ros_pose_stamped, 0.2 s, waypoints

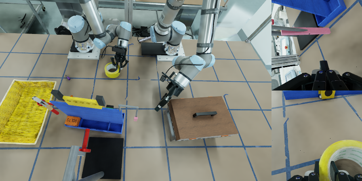R 275 -71 58, 68 -18 -71, -25 -97 1, 22. L 616 165 177, 55 -57 -61, -55 31 -78, 0. Camera 860 13 813, -48 5 -87, 1 100 5
right_pose: {position: {x: 0.2751, y: -0.0715, z: 0.0581}, orientation: {x: 0.918, y: -0.116, z: 0.377, w: 0.050}}
right_gripper: {position: 0.0222}
left_pose: {position: {x: 0.6159, y: 0.1648, z: 0.1771}, orientation: {x: -0.410, y: 0.799, z: -0.421, w: 0.128}}
left_gripper: {position: 0.0000}

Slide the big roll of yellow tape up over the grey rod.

right_pose: {position: {x: 0.3009, y: -0.0830, z: 0.1019}, orientation: {x: 0.926, y: -0.063, z: 0.371, w: 0.037}}
right_gripper: {position: 0.0000}
left_pose: {position: {x: 0.6160, y: 0.1648, z: 0.1771}, orientation: {x: -0.410, y: 0.799, z: -0.421, w: 0.128}}
left_gripper: {position: 0.0002}
